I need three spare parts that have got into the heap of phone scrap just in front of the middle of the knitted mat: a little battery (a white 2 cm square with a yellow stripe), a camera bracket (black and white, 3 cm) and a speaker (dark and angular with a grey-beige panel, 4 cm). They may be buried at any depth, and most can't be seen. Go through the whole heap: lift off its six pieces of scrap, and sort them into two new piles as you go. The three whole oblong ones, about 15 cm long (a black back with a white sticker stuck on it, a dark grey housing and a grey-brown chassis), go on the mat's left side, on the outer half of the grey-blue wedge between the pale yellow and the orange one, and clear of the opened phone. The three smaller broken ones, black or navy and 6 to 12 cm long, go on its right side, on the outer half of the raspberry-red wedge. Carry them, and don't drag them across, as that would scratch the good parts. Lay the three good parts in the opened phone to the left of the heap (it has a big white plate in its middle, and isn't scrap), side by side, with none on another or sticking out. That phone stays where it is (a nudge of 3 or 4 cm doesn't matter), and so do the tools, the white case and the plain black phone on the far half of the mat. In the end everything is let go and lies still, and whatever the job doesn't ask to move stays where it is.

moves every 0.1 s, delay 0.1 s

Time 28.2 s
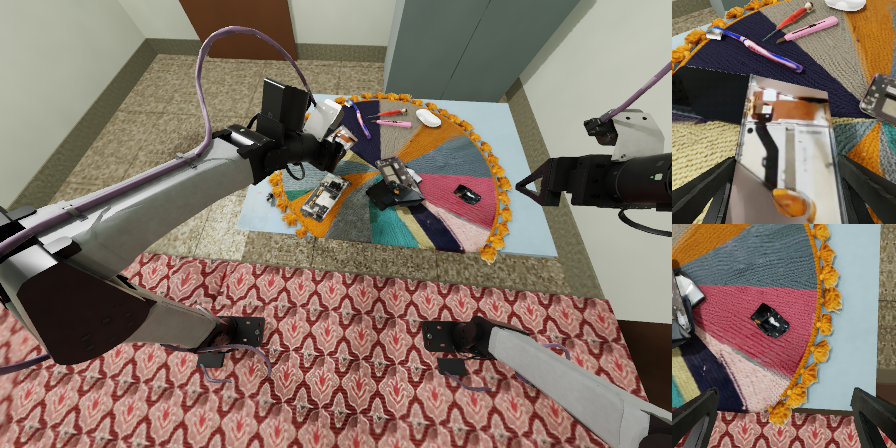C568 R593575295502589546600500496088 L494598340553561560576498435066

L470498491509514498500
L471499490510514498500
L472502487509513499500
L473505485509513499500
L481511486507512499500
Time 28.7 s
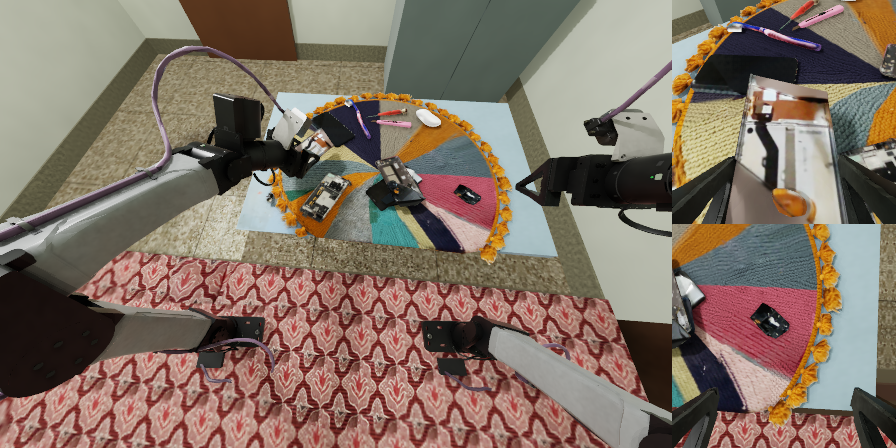C568 R593575295502589546600500496088 L478600339558556559570502429066

L488515488504511499500
L497512491503510499500
L503512493501508500500
L505515494499507500500
L506520495497505501500
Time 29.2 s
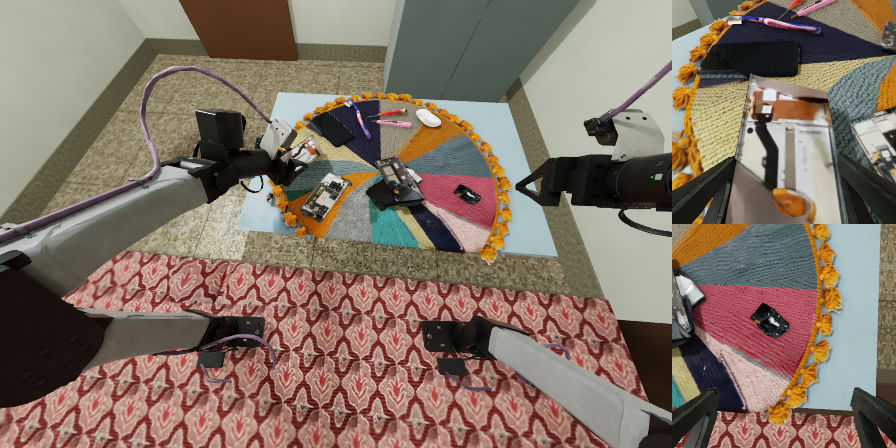C568 R593575295502589546600500496088 L473603337562553558566504425066

L505521495496505501500
L504524495495504501500
L504524494495504501500
L504524494494504501500
L504524494494504501500
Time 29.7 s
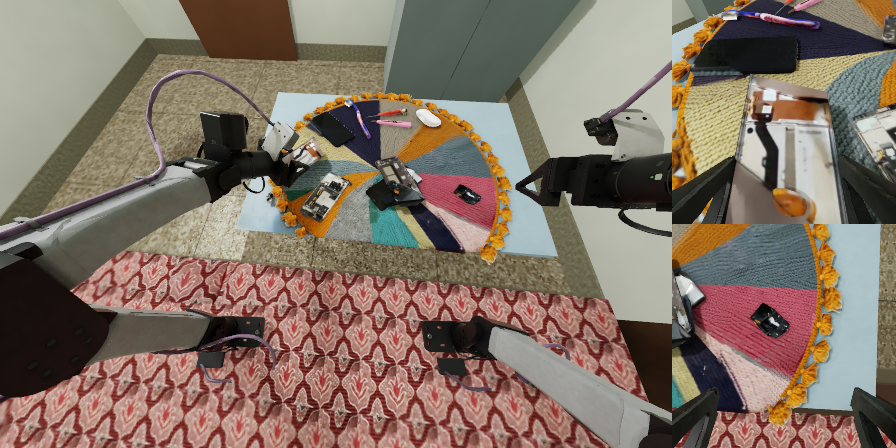C568 R593575295502589546600500496088 L474606338562555556565503424066

L504523494494503501500
L503522494495503500500
L503519493495503500500
L503519493495503500500
L503518493495503500500
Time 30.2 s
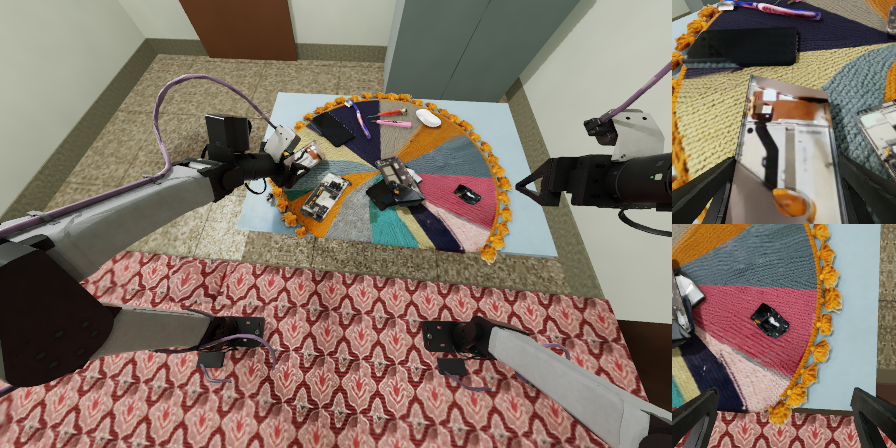C568 R593575295502589546600500496088 L474608338562556555565503424066

L503517493496503500500
L503517493496503500516
L503517493496503500516
L503515494496503500510
L502511495497502501500
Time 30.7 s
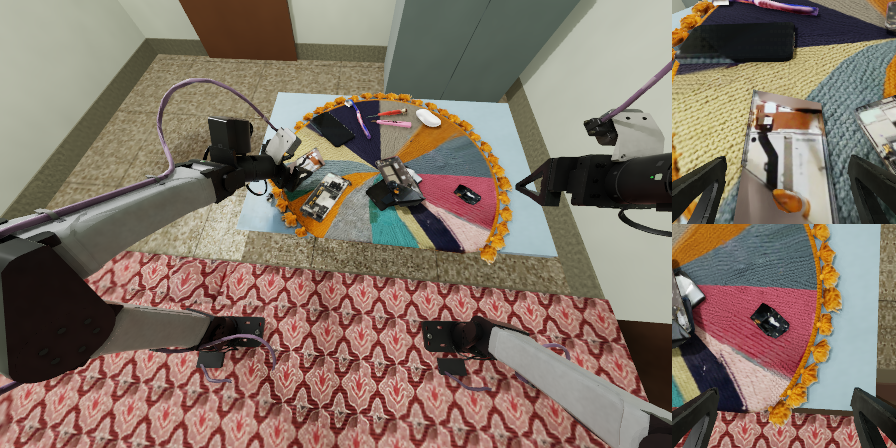C568 R593575295502589546600500496088 L474611337563557553564501423081

L501506497
L500503497
L500502498
L500502498
hold
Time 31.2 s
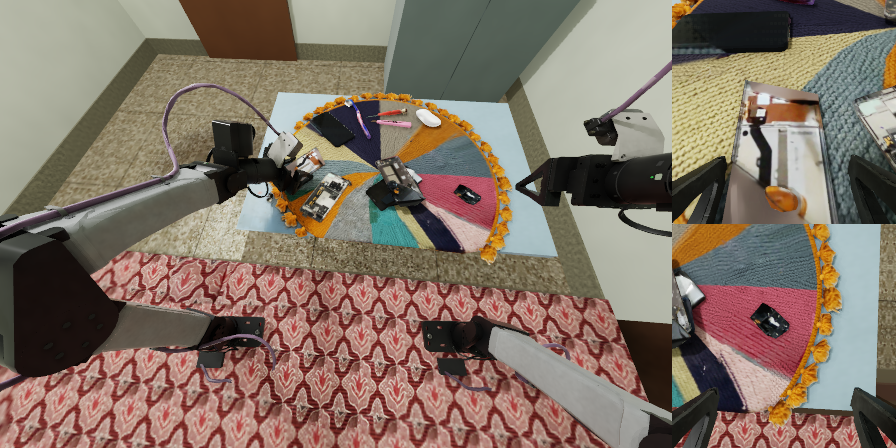C568 R593575295502589546600500496088 L474612336563558552563500422081

hold
R487504506501493499500 L500491498501500500500
R473508513503486498500 L500481498504500499500
R475507513504486498500 L500480499504500499500
R472503515507484498500 L496466499507499498500
R469500517510482498500 L492452498509497498500
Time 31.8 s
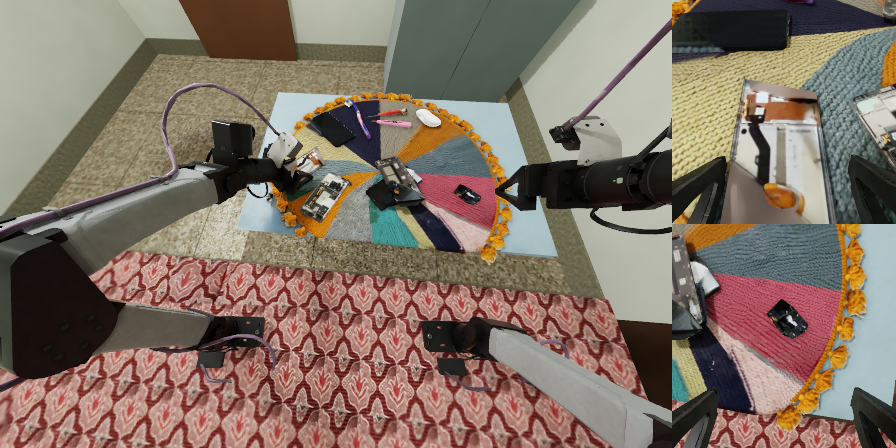C568 R587580297498589545600499507088 L474612336563558551563500422081

R471498515510484498500 L493453499509497498500
R470498513510484499496 L480456501505492499500
R470497513511484499500 L467464504500488501500
R467498512510483500500 L460467505497485502500
R464499510511481500500 L456467502495482503500
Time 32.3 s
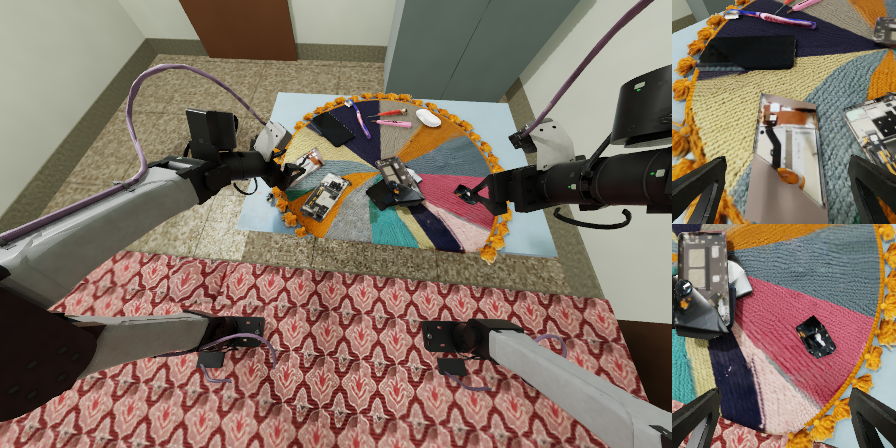C568 R575583299490587548596496527085 L467601335560557557568502427081

R462499510511480500500 L455468497494481504500
R464498508511482501500 L459472494494482503500
R463497507511481501500 L457475490492482504500
R461498505512481502500 L456476487491481504500
R463497504511482502500 L459478487492482504500
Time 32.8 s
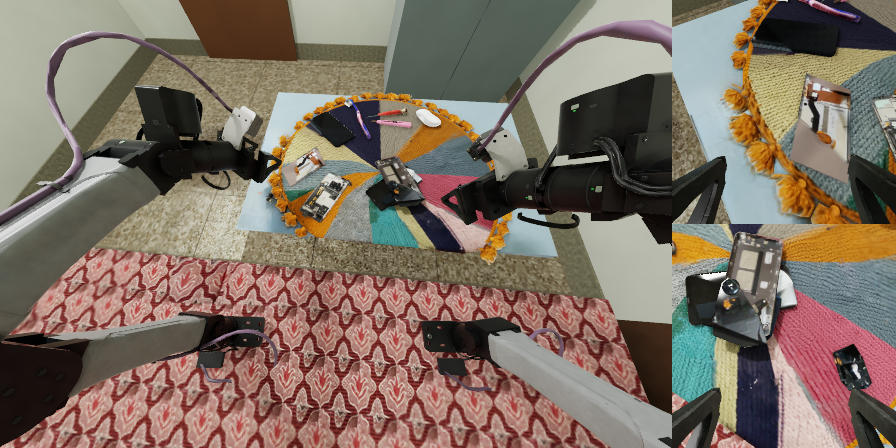C568 R562587300480584550588493548085 L452594333546565560581498441081

R465496503511483502495 L458477483492482504505
R467494503511484502495 L458477479491481504505
R470495501510485502500 L460478479492482503500
R479493502508490503500 L461477475492482504500
R487490504507494503500 L461479471492482504500
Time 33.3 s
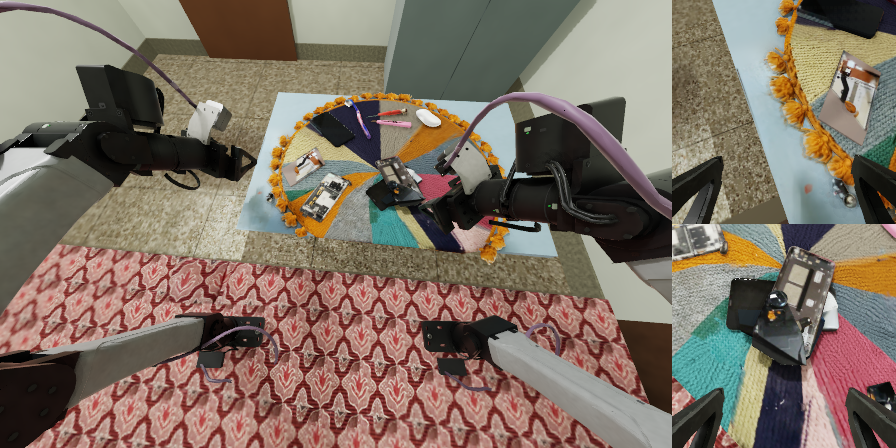C568 R551590299471582550578490562081 L438590327532574559590495457085

R492489504507496503500 L463479471492483504500
R492490503506496503500 L463479467492482504500
R493491502505496503500 L464479464491482504500
R493491502504497503500 L466480463491482504500
R494492501504497502500 L468480461491483504500
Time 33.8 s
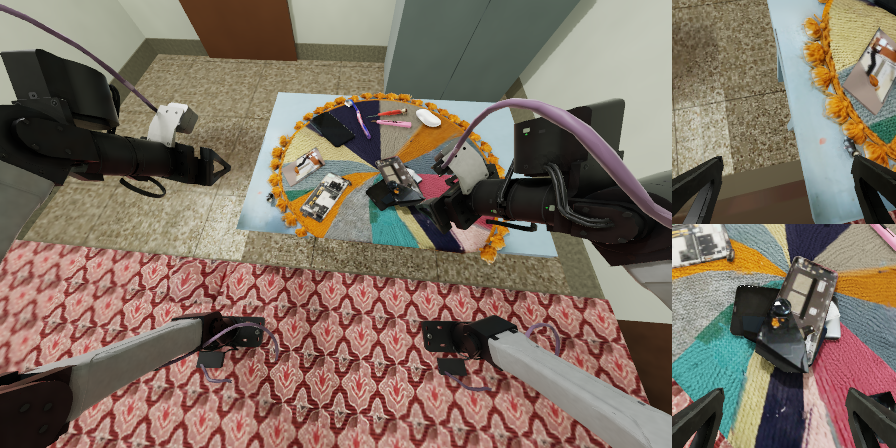C568 R550589300469580552577489563081 L426585316519582555597494476085

R495494501503498501500 L472482462492484504500
R497497501 L476484465493486504500
R499499500 L480486469494487504500
L484487476496490503500
L486488479497491503500
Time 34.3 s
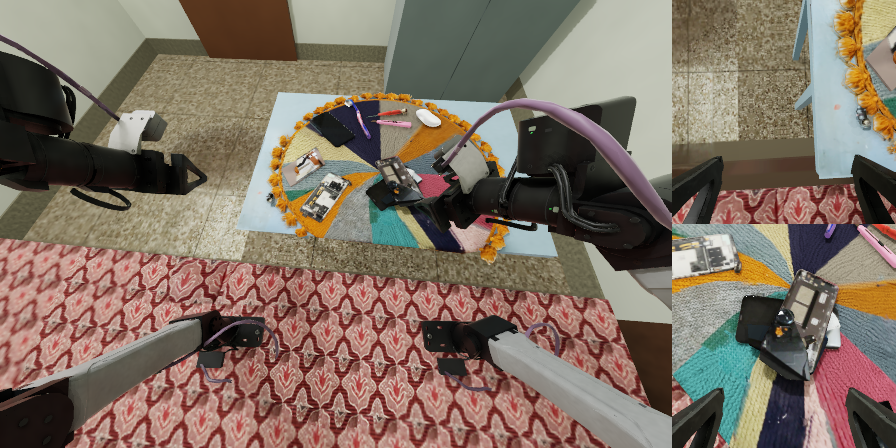C568 R549587300467578554576488564081 L419582306510587548599495489085

L487487482498492503500
L489486483499492503500
L489486484500493503500
L490486485501493503500
L489486485501493503500
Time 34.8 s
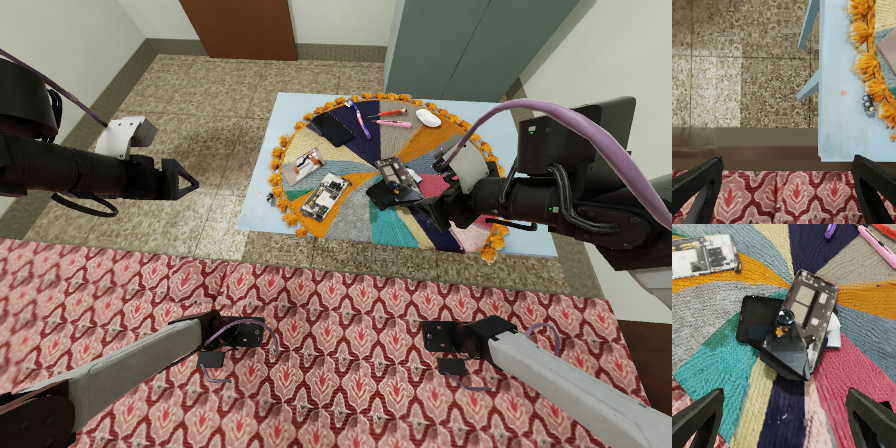C568 R549587300467578554576488564081 L417581301508589544600495494085

L490486486501493503500
L491487488501494503500
L492488491501495503500
L493488493502495503500
L493489494502495503500
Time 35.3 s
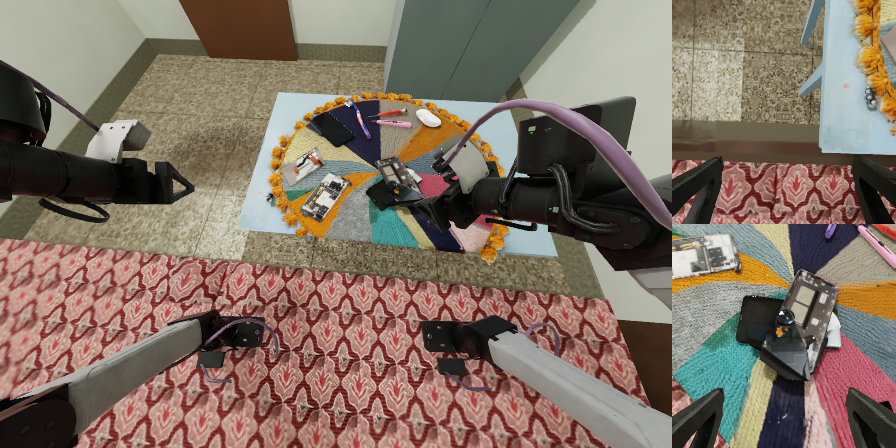C568 R549587300467578554576488564081 L416581299507590543600495496085

L494489495502496503500
L494489495502496503500
L495490496503497502500
L496494496502497502500
L498498498
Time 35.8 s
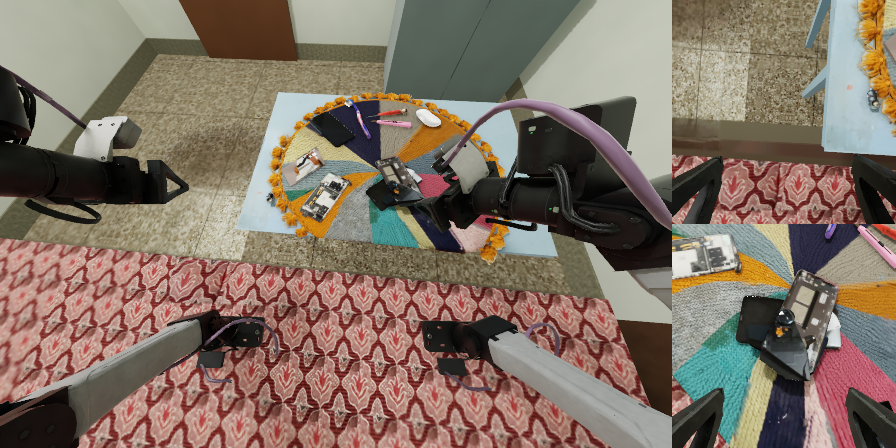C568 R549587300467578554576488564081 L415578297503589545600497499085

hold
L500502501
L501501502
L501501502
L501501502
L501501501
L501501502
L500501501
hold
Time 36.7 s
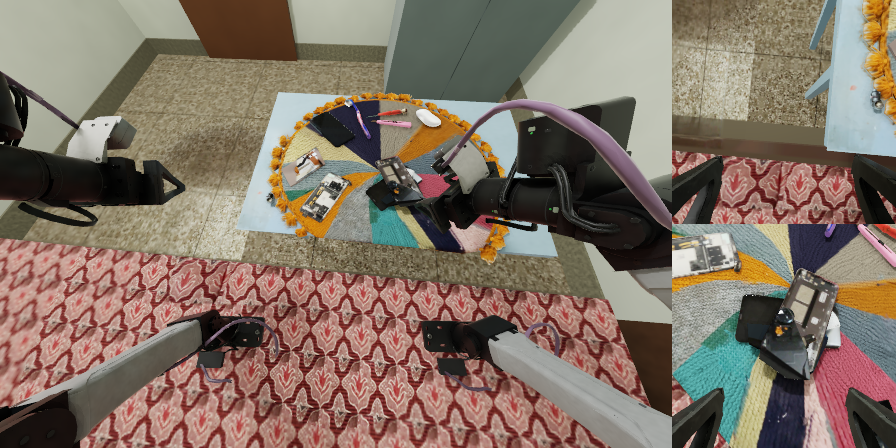C568 R549587300468578554576488564081 L414578297502589545600498501085

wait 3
R497506507497500500500
R494513513495500499500
R491520518492500499500
R489521521492500499500
R490518522493501499500
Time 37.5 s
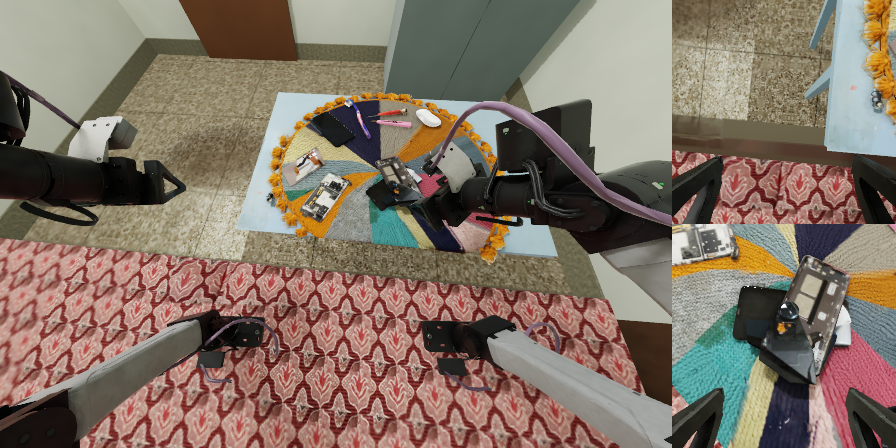C568 R547595303470584546575492565081 L414578297502589545600498501085

R490517521494501499500
R492517519494501499500
R493517516494501499500
R495514513496501500500
R496512511497501500500
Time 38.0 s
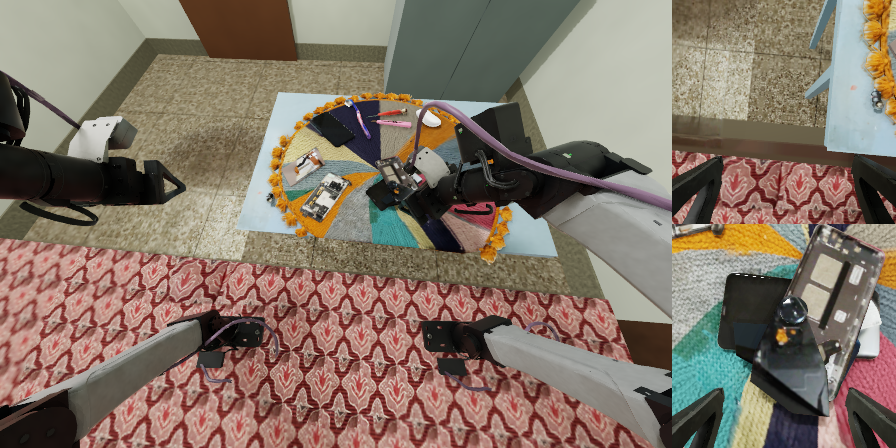C568 R545604307473589535575497566081 L414578297502589545600498501085

R496509510498501500500
R497509509498501500500
R497507509
R497505508499501500500
R497503508
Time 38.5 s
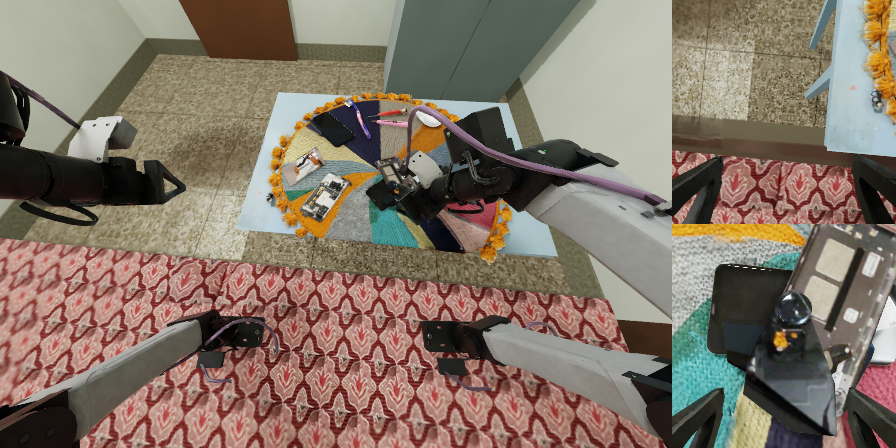C568 R545607307474591533575498566081 L414578297502589545600498501085

R497502507
R497500507
R498499507
R498499507
R498499507
R498499507
R499498506
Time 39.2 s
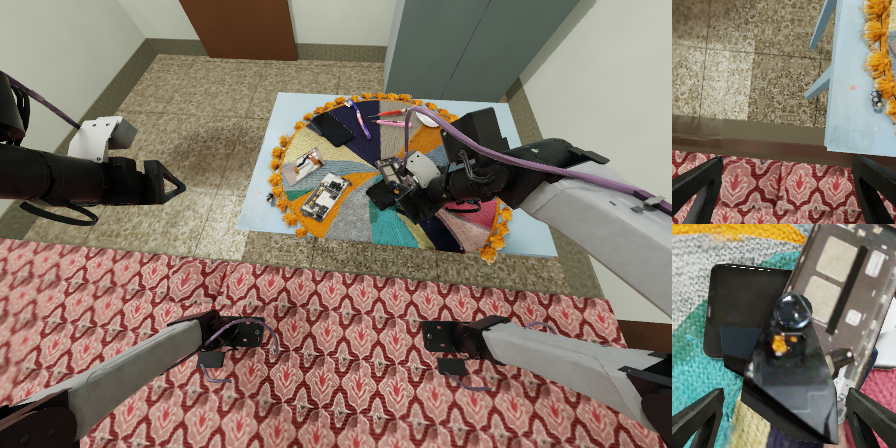C568 R545608308474591532575499566081 L414578297502589545600498501085

R499499503
hold
R500500500500500500495
R500500500500500500495
R500500500500500500492
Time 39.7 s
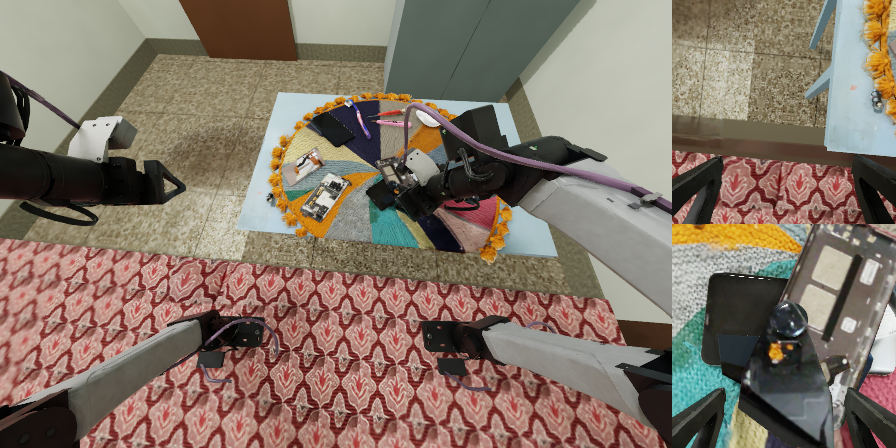C568 R544608309474591533576498565077 L414578297502589545600498501086

R500500500500500500492
R500500500500500500492
R500500500500500500492
R500500500500500500492
R500500500500500500492
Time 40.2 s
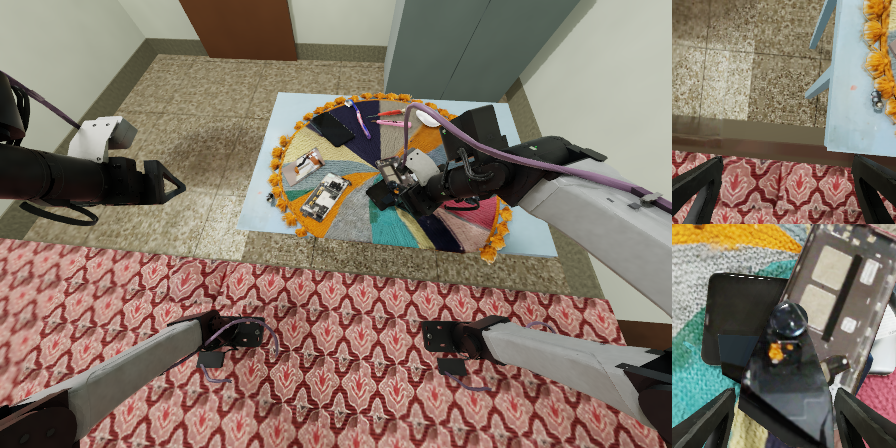C568 R544608309474591533576498565063 L414578297502589545600498501086

R500500500500500500492
R500500500500500500495
R500500500500500500495
R500500500500500500506
hold
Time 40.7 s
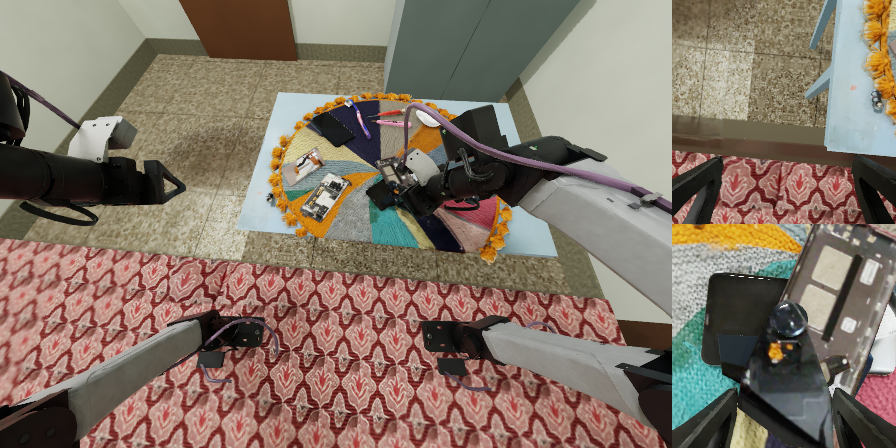C568 R544608309474591533576498565063 L414578297502589545600498501086

R500494499502500501500
R501488499504500502500
R501479498506500502500
R501470496509500503500
R502464495511500504500
R502462494512500504500
R502473495508500503500
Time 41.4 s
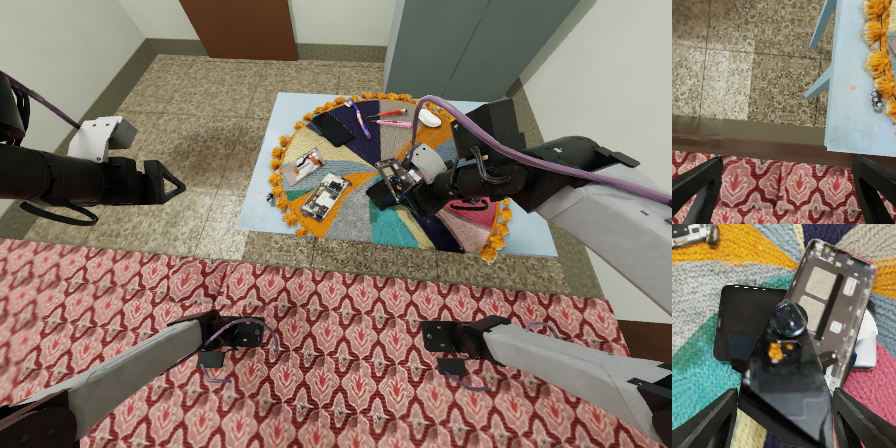C568 R544600308471587540576495565063 L414578297502589545600498501086

R501484497505500502500
R501492498
R501495498
R501495498
R501495498
R501495498
R501496498
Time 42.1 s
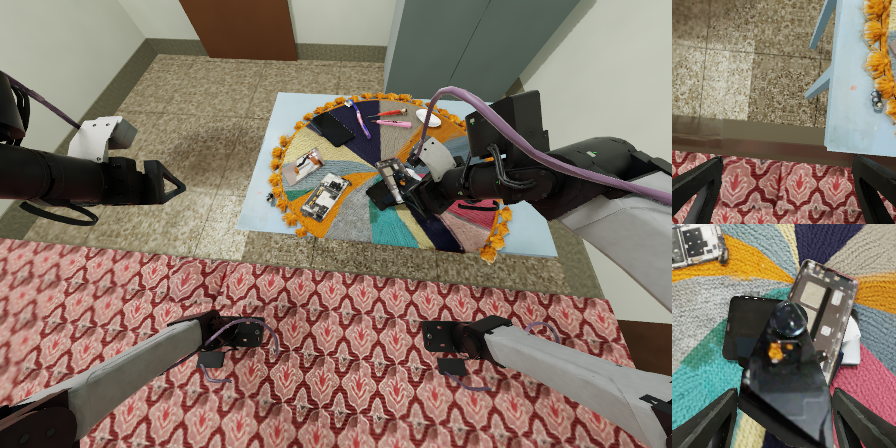C568 R545596308470585544576493565063 L414578297502589545600498501086

R500498499
hold
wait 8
R514497501501506501500
R528493504504512502500
R540492505505517503500
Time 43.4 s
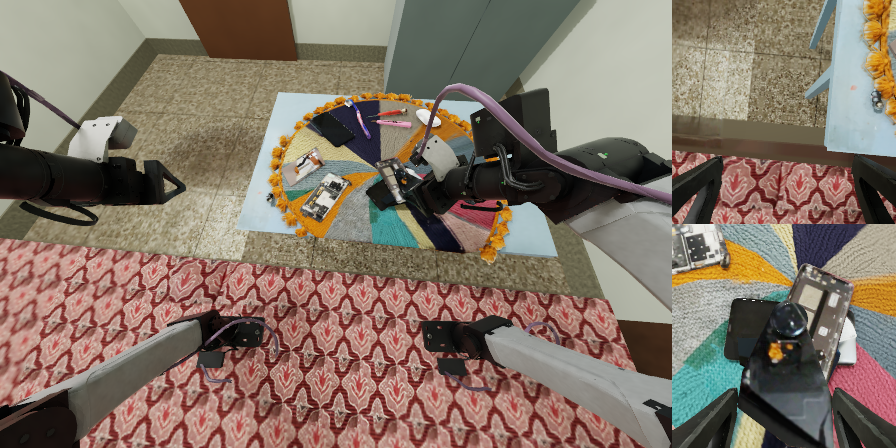C568 R547595308471584546578493562063 L414578297502589545600498501086

R545493505506520503500
R534495505505515502500
R534499505504516501500
R538500506504518501500
R534501504504516500500
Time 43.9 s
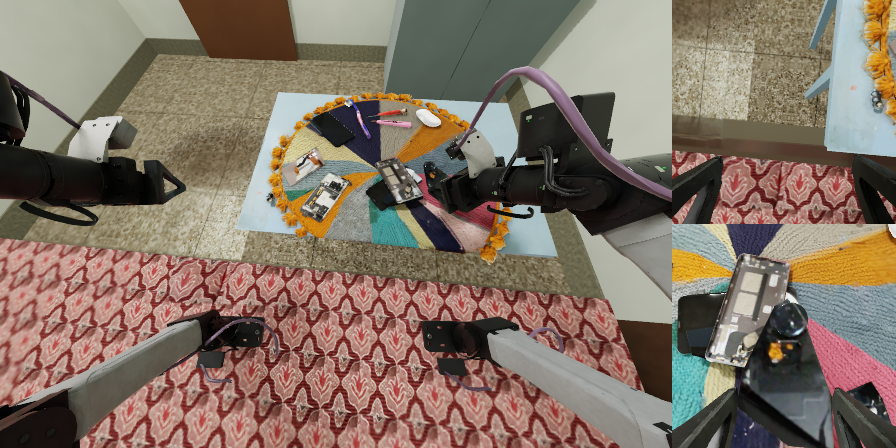C568 R563594309479581554590495543063 L414578297502589545600498501086

R537500503504517500500
R539501503504518500500
R533501502504515500500
R536506501502517500500
R537510501501517500500
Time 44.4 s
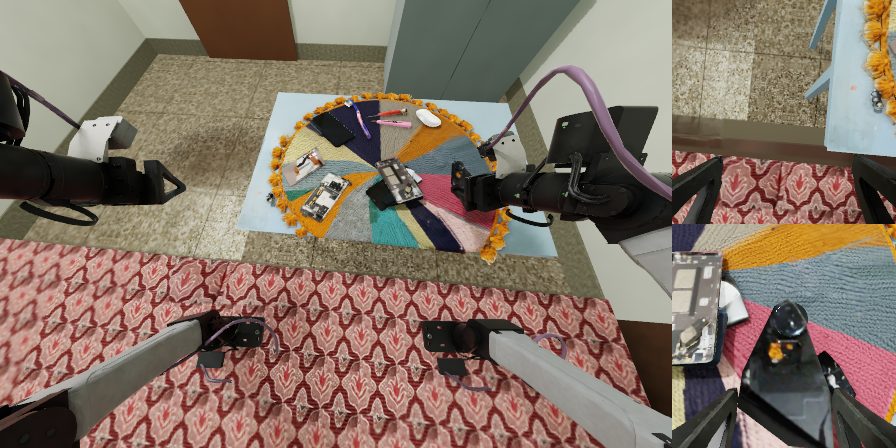C568 R576596309489580559597496523063 L414578297502589545600498501086

R531509501501515500500
R526515502499512500500
R518518504497509500500
R514516504497506499500
R511520504495504499500
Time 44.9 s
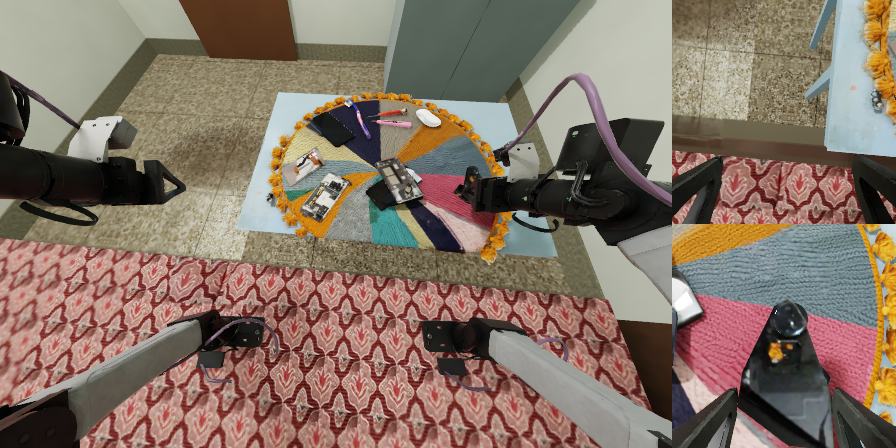C568 R585601309496582557600499509063 L414578297502589545600498501086

R507520504495503499500
R505520504494502499500
R505515503496502499500
R505513502497502499500
R505511502497502499500
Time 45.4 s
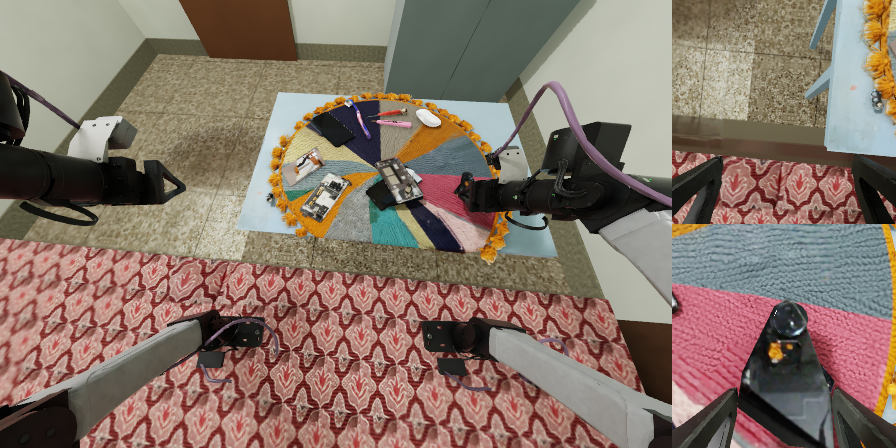C568 R586606310496585552600500508063 L414578297502589545600498501086

R505513502496502499500
R505515501496502499500
R505513501497502498500
R505511501497501498500
R505510501497501498500
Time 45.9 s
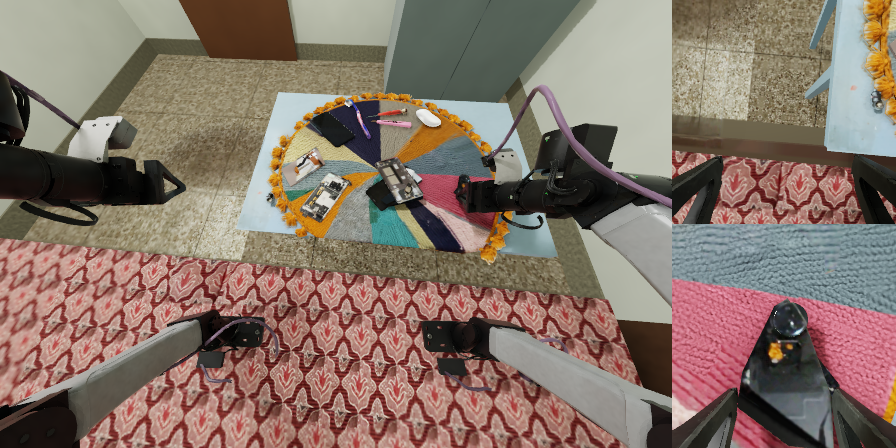C568 R586609310495587550600501508063 L414578297502589545600498501086

R505509501498501498500
R505506500
R505505500
R505505500499501498516
R505505500499501498516
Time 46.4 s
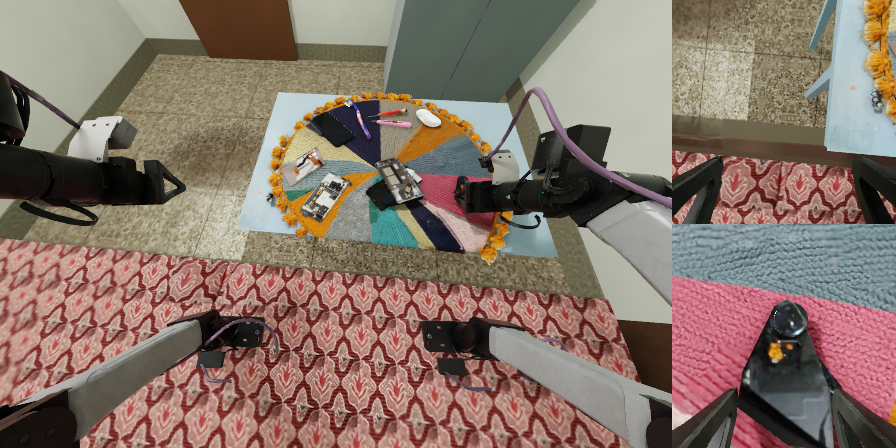C568 R586610310495587548600501508067 L414578297502589545600498501086

R504505500499501498511
R503504499
R502503499
hold
hold
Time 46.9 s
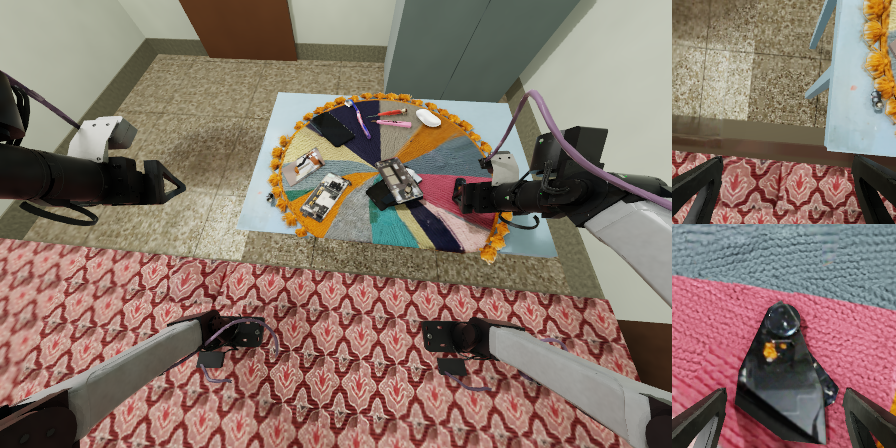C568 R587611310497588548600500507078 L414578297502589545600498501086

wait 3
R499490499503500500500
R499480499507500499500
R497465497512501499500
R495452496516501499500
R484454498512505502495
R475463501505509506495
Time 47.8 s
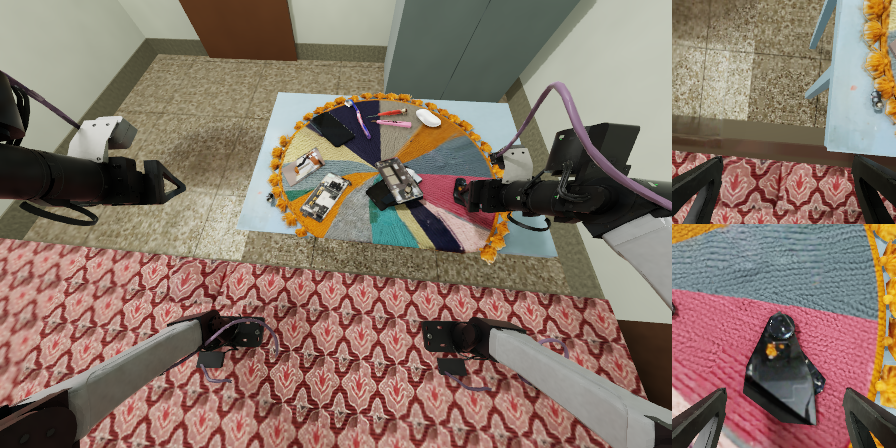C568 R586601309499581558600497505077 L414578297502589545600498501086

R466474503499512509492
R467480502496515511492
R469487499494517511492
R470489498493518510492
R469489497493518509492
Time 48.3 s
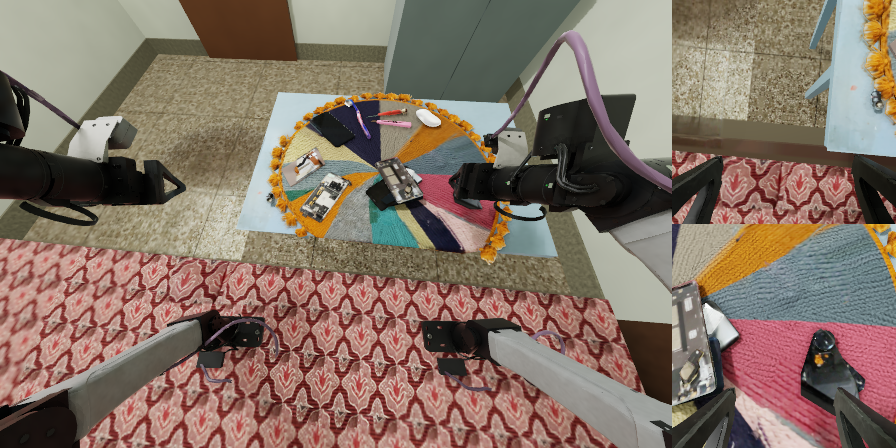C568 R570594312497583555599509493061 L414578297502589545600498501086

R469488497493518508492
R470489495494519507492
R470490493494519506492
R482492493496515504493
R485492492497515503492
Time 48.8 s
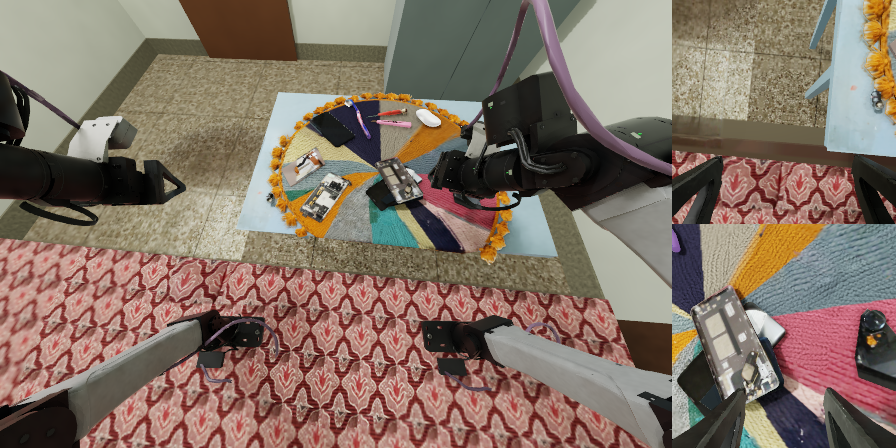C568 R557592311498587550597515479049 L414578297502589545600498501086

R487492492498514502492
R483491493498512502495
R488492495499510502500
R493493495499509501494
R494493495500508500495
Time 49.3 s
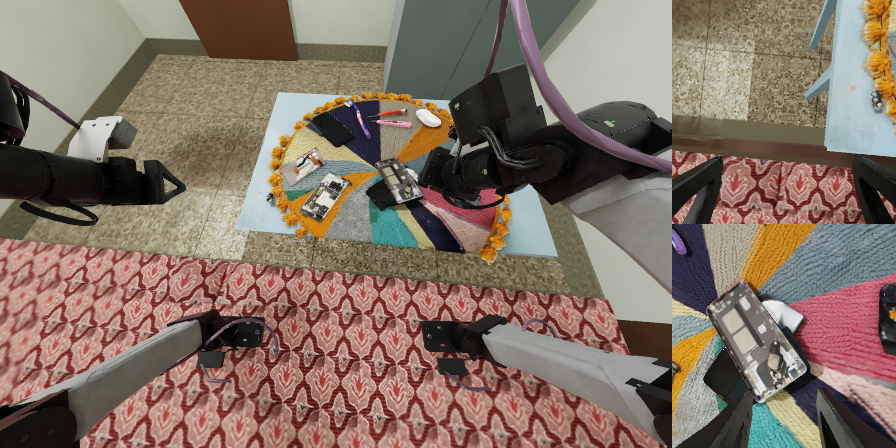C568 R552591310501588547593517467040 L414578297502589545600498501086

R492492495500507500500
R492492496500506500500
R493492496500506500500
R493492496500506500500
R494492495500505500500
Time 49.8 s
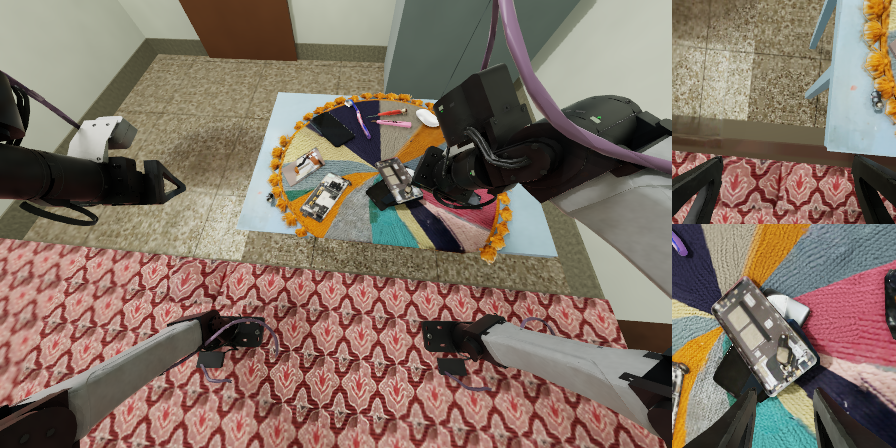C568 R548590309502588547591518462038 L414578297502589545600498501086

R497493496501504499500
R500494497501503499500
R501494497501503499500
R501494497
R501494497
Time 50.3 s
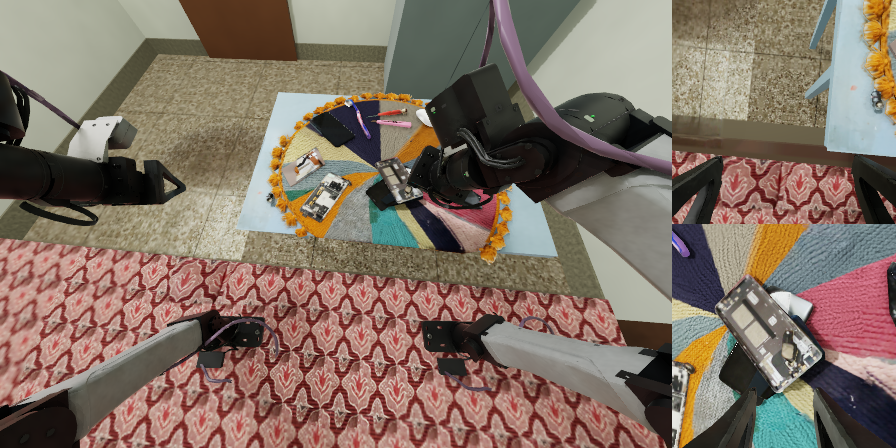C568 R547590308503588547590518460038 L414578297502589545600498501086

R501494497
R501494498
R501496499
R500498499
hold
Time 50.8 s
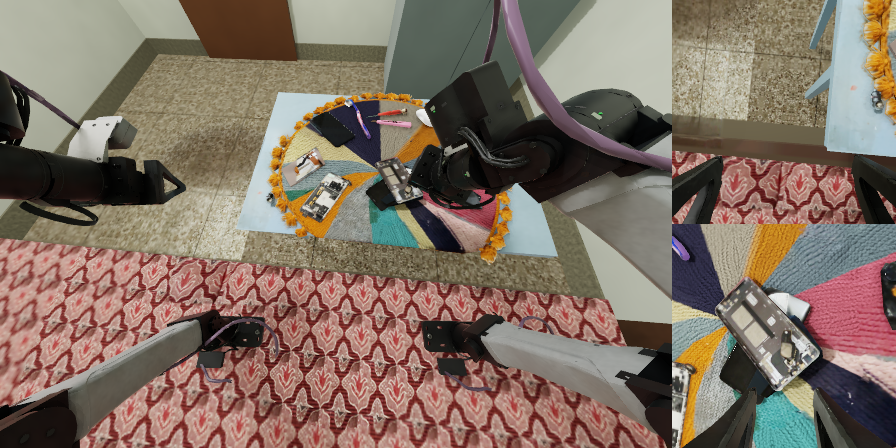C568 R547589308504588547589518459038 L414578297502589545600498501086

hold
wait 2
R501505506497500497500
R501512511495500494500
R502520515492501491500
R504527514490501489500
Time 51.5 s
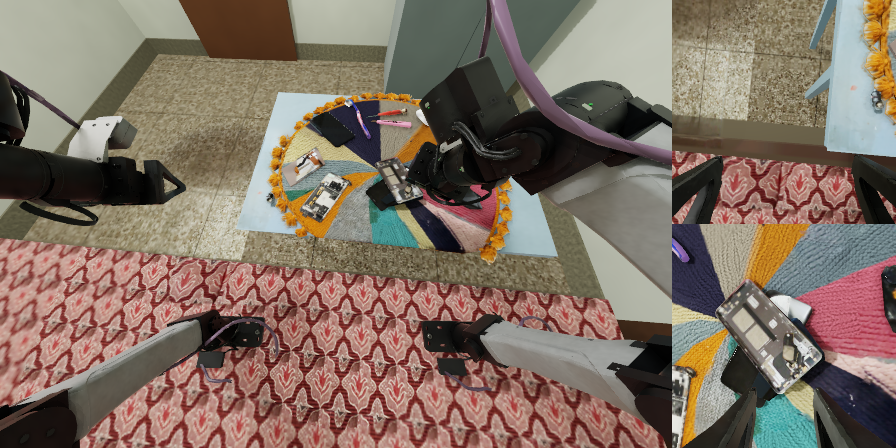C568 R546592311509590543590512457038 L414578297502589545600498501086

R506529512490501489495
R507529510490500489495
R507528507490500491500
R505527505491499492500
R505524503492499493500
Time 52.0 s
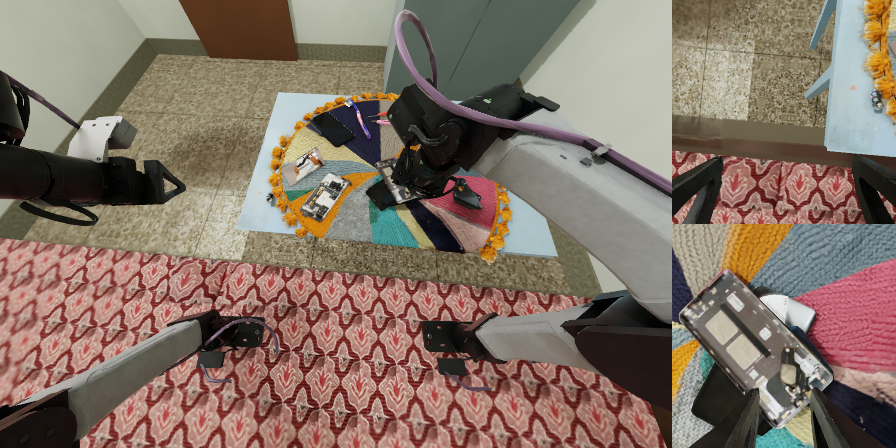C568 R545602315518592533590498456034 L414578297502589545600498501086

R506521502493499494500
R505517501494499495500
R505515500495499496500
R505512500495499497500
R505510500496499497500
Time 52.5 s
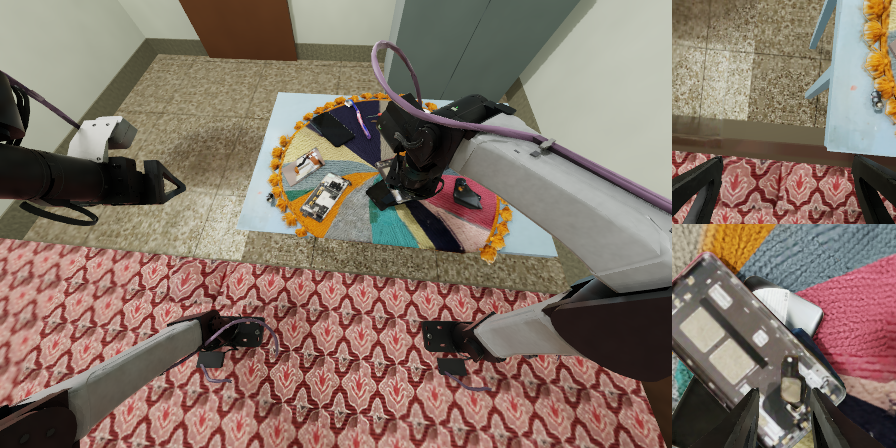C568 R545607315522593529590492457033 L414578297502589545600498501086

R505509500496499497500
R505507500497500498500
R505506500497500498500
R505505499497500498500
R505505499497500498500
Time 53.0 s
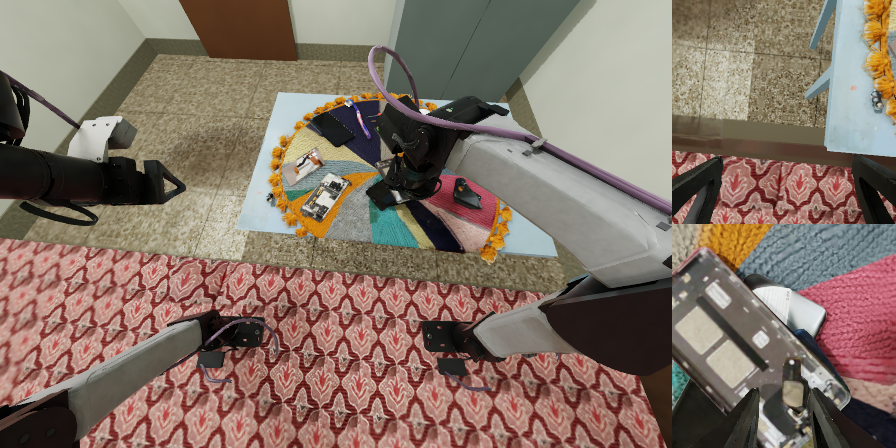C568 R545608316522593528590491457033 L414578297502589545600498501086

R505505499
R504503499
R502501499
R501501499
hold
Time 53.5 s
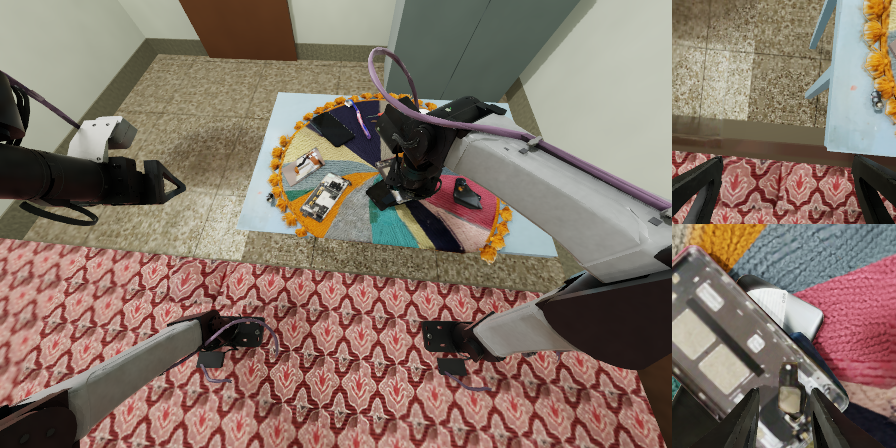C568 R546609316524594526590489457033 L414578297502589545600498501086

R501501499500500500495
R501501499500500500495
R501501499500500500492
R500501499500500500492
R500501499500500500492
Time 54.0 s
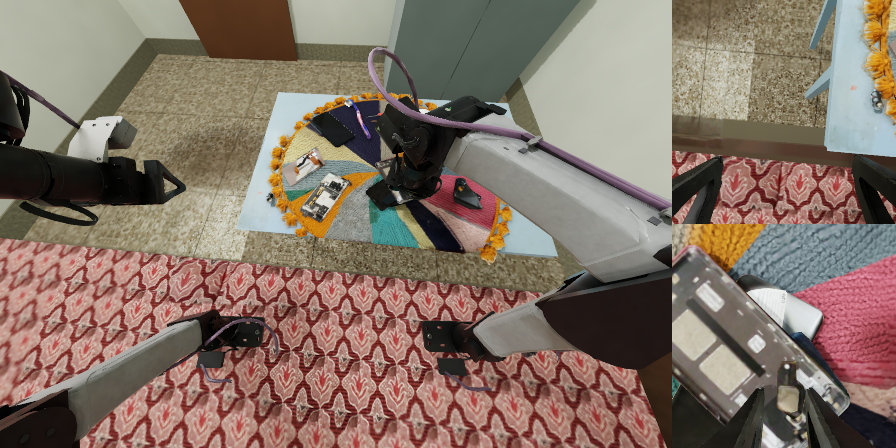C568 R546609316524594526590489457023 L414578297502589545600498501086

R500501499500500500492
R500501499500500500492
R500501499500500500492
R500501499500500500492
R500501499500500500495
